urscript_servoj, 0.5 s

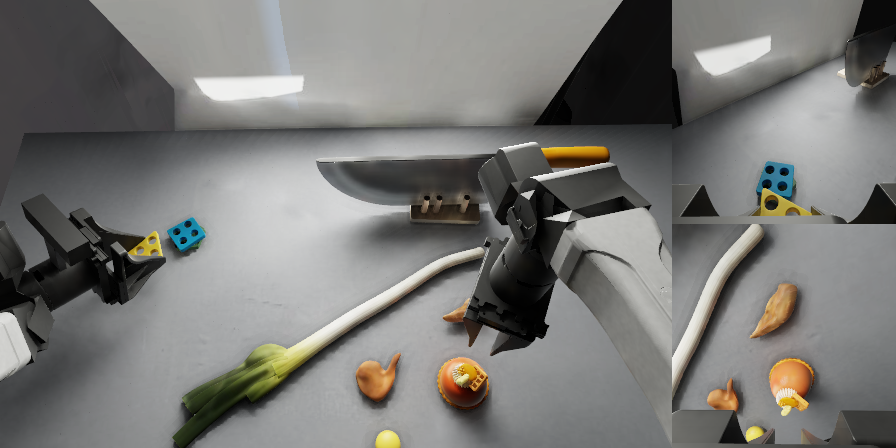R joints 16 116 104 -78 0 37, 331 -131 124, 0 0 -100, -37 -93 0, 23. L joints 25 115 60 19 59 32, 459 312 58, 73 -61 -30, -64 -77 1, 41. Camera 142 32 736, 49 2 -87, 5 -100 0
servoj([0.2749, 2.0237, 1.8102, -1.3631, -0.0018, 0.6474]) # right
rq_move(175) # right
servoj([0.4284, 2.0078, 1.0402, 0.3326, 1.0374, 0.5547]) # left
rq_move(113) # left

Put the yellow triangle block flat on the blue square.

rq_move(177) # right
servoj([0.3230, 2.0870, 1.1228, 0.4347, 0.9175, 0.4342]) # left
rq_move(255) # left
